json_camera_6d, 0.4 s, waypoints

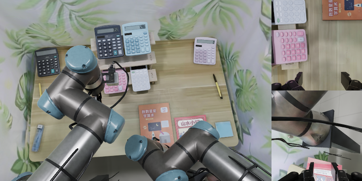R 200 291 755, 65 40 64, -76 38 53, 38. L -150 16 774, -3 32 95, 7 94 -32, 79. Camera 922, 0 -31 -95
{"right": {"position": [0.200, 0.291, 0.755], "rotation": [0.032, 0.834, -0.550, -0.757, 0.380, 0.531], "gripper": 0.038}, "left": {"position": [-0.150, 0.016, 0.774], "rotation": [0.997, -0.062, 0.049, 0.074, 0.945, -0.320], "gripper": 0.079}}

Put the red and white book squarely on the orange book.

{"right": {"position": [0.240, 0.347, 0.818], "rotation": [0.362, 0.852, -0.378, -0.225, 0.473, 0.852], "gripper": 0.037}, "left": {"position": [-0.150, 0.016, 0.774], "rotation": [0.997, -0.060, 0.048, 0.073, 0.945, -0.319], "gripper": 0.079}}
